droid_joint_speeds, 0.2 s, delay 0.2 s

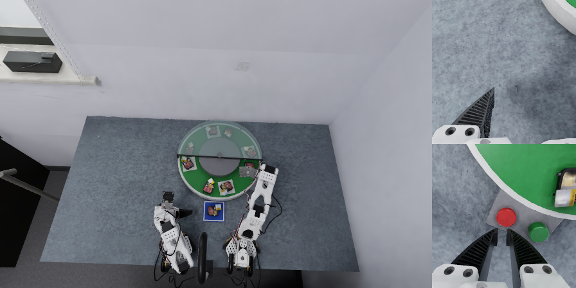R joints 13 18 -19 91 17, 224 -188 81, 2 -1 -100, 100 -9 2, 14. L joints -33 -104 89 67 -116, 126 173 40, 56 28 -78, 9 -96 -28, 113. Camera -82 -7 974, 46 0 -89, 4 -100 2

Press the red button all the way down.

[-0.01, -0.49, 0.59, -0.05, -0.01, 0.56, 0.00, 0.00, 0.00, 0.00, 0.00, 0.00]
